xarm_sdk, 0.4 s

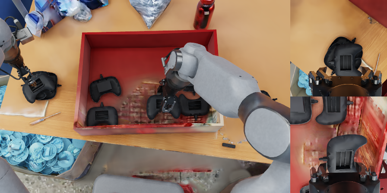R 449 -44 112, -14 26 -95, -98 -19 9, 68. L 492 447 110, -3 0 -100, -74 -67 3, 85. Camera 117 -37 1135, 33 4 -94, 13 -99 0
right.set_servo_cartesian([449.1, -44.3, 112.3, 174.6, 16.5, -80.7])
right.set_gripper_position(663)
left.set_servo_cartesian([491.6, 446.8, 109.5, 178.5, 1.1, -48.2])
left.set_gripper_position(822)

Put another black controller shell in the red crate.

right.set_servo_cartesian([439.1, -46.8, 37.3, 173.8, 16.6, -80.7])
right.set_gripper_position(425)
left.set_servo_cartesian([474.4, 454.5, 54.5, 177.6, -2.7, -47.2])
left.set_gripper_position(826)
